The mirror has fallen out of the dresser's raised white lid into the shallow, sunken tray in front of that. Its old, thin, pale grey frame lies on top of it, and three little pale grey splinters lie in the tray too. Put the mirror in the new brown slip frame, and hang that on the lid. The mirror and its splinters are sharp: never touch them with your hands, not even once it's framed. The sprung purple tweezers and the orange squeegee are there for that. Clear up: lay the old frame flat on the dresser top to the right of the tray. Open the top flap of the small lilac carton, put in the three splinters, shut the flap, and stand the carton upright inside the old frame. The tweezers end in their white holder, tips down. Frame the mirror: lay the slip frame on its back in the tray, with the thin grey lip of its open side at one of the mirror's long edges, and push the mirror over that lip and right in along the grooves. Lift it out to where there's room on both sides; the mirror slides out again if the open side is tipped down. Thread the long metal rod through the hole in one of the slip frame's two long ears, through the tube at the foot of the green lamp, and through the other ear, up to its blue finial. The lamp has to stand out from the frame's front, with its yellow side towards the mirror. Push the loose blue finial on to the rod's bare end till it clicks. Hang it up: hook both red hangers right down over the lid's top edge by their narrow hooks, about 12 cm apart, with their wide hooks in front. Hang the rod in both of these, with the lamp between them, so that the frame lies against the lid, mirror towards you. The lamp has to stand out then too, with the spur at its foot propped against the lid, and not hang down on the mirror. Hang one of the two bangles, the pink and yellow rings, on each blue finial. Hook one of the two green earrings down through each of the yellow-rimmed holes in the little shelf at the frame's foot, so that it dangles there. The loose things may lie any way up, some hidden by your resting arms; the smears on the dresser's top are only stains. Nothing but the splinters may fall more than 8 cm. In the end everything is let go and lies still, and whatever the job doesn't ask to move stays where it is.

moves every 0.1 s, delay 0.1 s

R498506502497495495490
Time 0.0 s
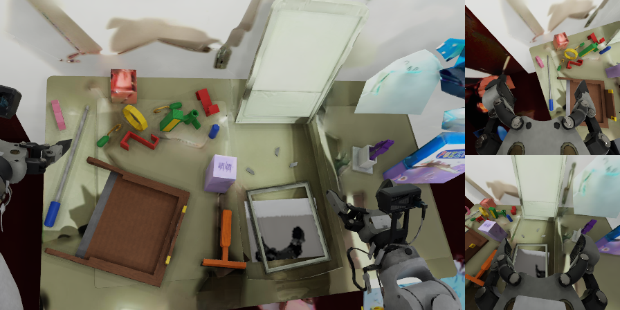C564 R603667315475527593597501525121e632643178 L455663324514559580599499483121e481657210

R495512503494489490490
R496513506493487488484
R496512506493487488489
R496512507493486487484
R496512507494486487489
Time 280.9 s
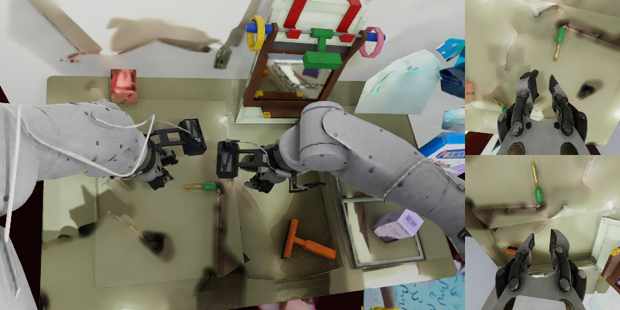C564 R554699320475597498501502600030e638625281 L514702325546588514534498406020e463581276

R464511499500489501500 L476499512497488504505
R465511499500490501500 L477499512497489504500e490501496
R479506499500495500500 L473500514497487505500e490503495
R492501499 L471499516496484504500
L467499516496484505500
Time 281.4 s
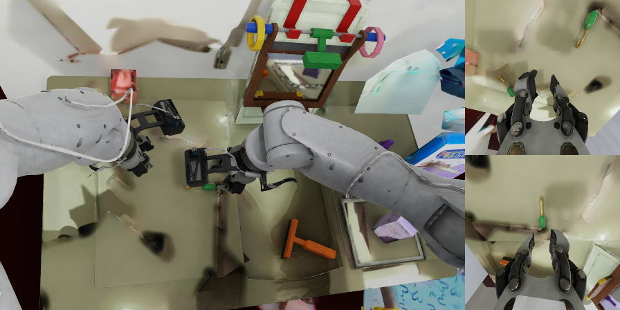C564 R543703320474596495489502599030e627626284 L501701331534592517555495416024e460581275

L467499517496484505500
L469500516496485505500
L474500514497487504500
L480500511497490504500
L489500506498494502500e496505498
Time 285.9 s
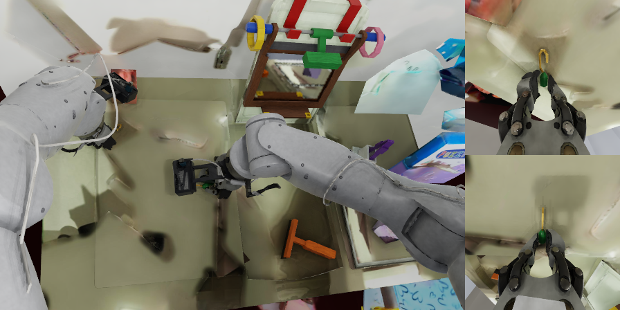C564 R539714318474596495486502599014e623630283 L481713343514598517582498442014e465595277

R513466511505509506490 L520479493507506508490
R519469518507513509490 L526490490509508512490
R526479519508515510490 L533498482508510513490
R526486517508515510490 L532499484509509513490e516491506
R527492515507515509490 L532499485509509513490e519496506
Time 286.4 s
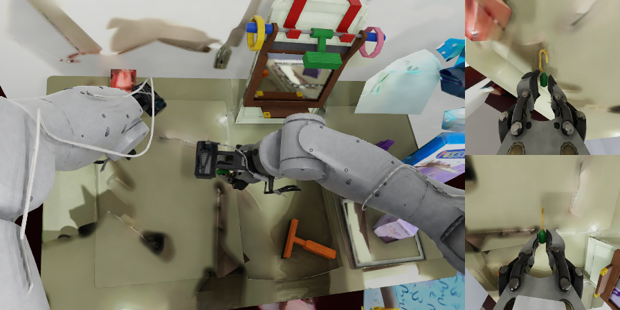C564 R546701325461591512508490599014e638629279 L492707339497595531572524435014e469585279

R526495516507515509490 L533500484508509513490
R525498516507515509490e527508476 L533500484508509513490
R526499515507515509490e524508475 L531501484509509514490
R525500514507515509490 L530501484509509514490
R526500515507514509490 L531502483508510514490
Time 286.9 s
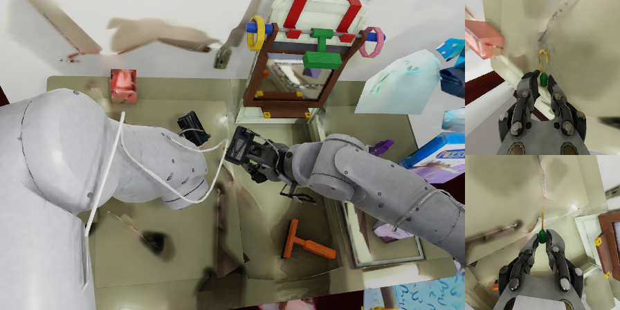C564 R557699334452580535536481591014e651631268 L507706332479585548553551433014e483586282

R525500515507514509490 L523507487506507510490
R526500515507515509490 L516513490504505507490e521518500
R525500514507515509490 L505515495502502504490
R525501514507515509490 L503516497
R525501514507515509490 L501508500
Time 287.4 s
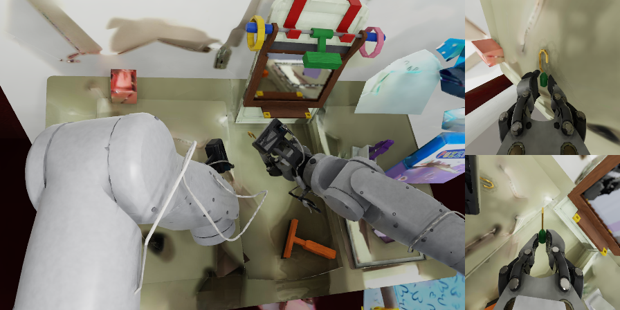C564 R568698342451565558562479576014e658633259 L514711329474579555542561433014e494591283

R525501514507515509490 L500503500
R526501515507515509490
R526501515507515509490
R526502515507515509490
R525502515507515509490e495515484
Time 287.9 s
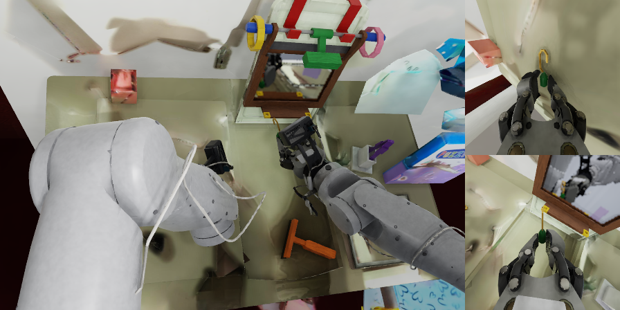C564 R580697350460548578582482554014e659637252 L514712329474579555542561433014e494593283

R523503515507515509490e491517485
R523503514507515510490
R521505513506514509490
R518506512505512508490
R514505510504509507490
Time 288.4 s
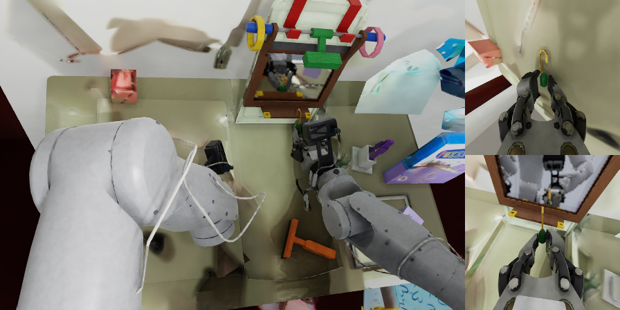C564 R591699357473533591595491531014e656643247 L514712329474579555542561433014e494593283

R508503506502505504490
R507502505502504503490
R507501506502505503490
R508503506502505503490
R506502505502505503490
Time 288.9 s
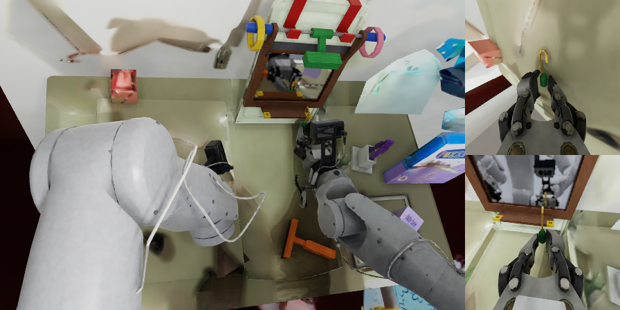C564 R595700360480528594597496522014e652647245 L514712329474579555542561433014e494593283

R506502505502504503490
R506501505502504503490
R507502506502504503490
R504501504501503502490
R502500502
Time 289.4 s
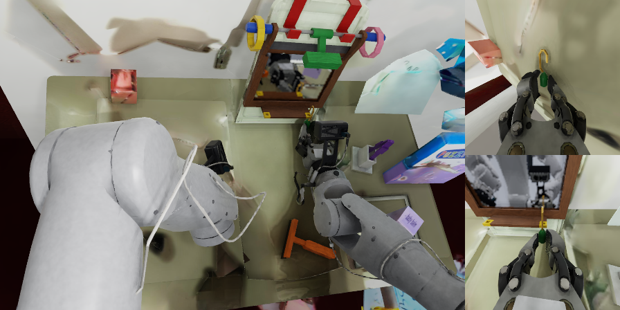C564 R597701362484524596599500516014e649649245 L514712329474579555542561433014e494593283

R501499501
R500499502
R500498502
R501498502
R501498502
R500498501
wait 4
L500500500500500500514
L500500500500500500509
L500500500500500500507
L500501498
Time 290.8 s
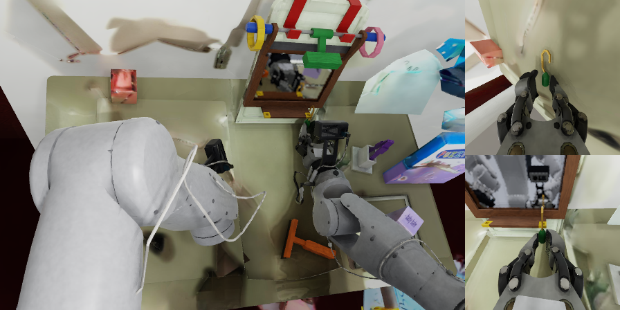C564 R597701362485524596599500516014e649649245 L514712329474579556542561433022e494592283

L500502497
L500501498
L502494493497499499500
L504486488494499498500
L503485494490497497500
L500487504487495496500
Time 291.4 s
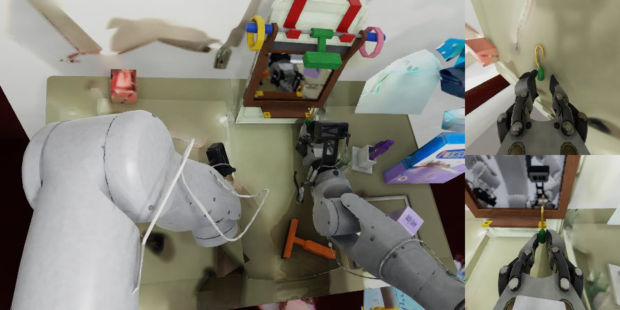C564 R597701362485524596599500516014e649649245 L515710324476585547544552427022e492589283

L497489509486494495505
L496490510486494494505
L496491510486494495506
L496492510485495495500
L497492509486495495500e489508499
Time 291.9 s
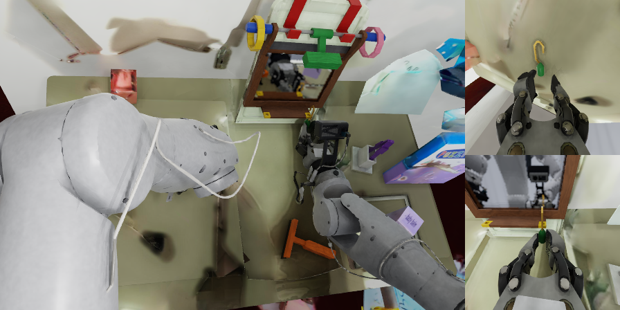C564 R597701362485524596599500516014e649649245 L515707326482597517553524419029e487586283

L496493508486494495500e491513499
L498494507485494495500
L498494508485494495500
L499496507492496497500
L499498506
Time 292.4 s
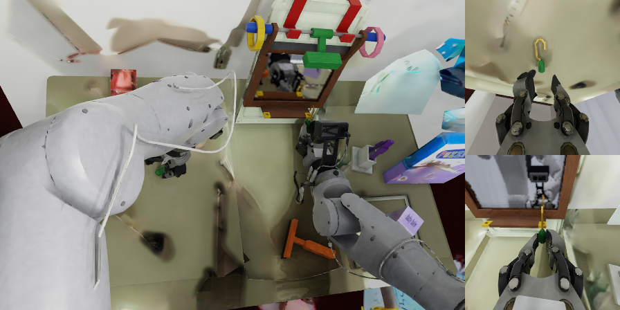C564 R597701362485524596599500516014e649649245 L513705328490599492561500420029e485591282

L500499502
L500498502
L500498502
L500498502
L500498502
L500499502
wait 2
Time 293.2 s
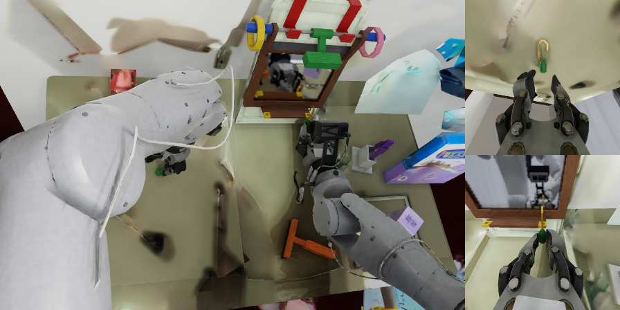C564 R597701362485524596599500516014e649649245 L513705328490599492561500421029e485592282

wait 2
R500503499
R501506498
R500507497
R499506497
R498504498
R498503498
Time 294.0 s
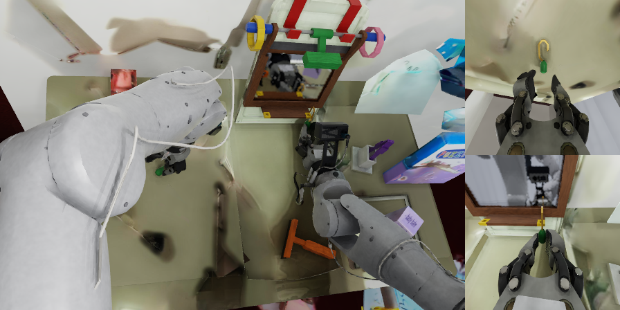C564 R598702362485524596599500516014e648649245 L513705328490599492561500421029e485592282

R498502498
R498502498
R498502499
R499501499
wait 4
R500501500 L499507499
R500502499 L498513499
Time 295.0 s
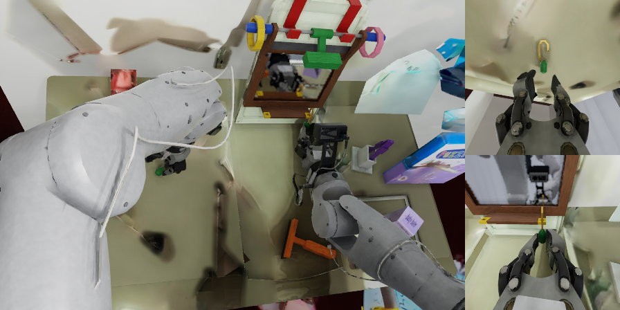C564 R597703361485524596599500516014e648650244 L513705328490599492561500421029e486593282

R500503499 L498515497
R500504499 L498513498
R499503499 L499510499
R499503499 L498509499
R499502499 L499506499
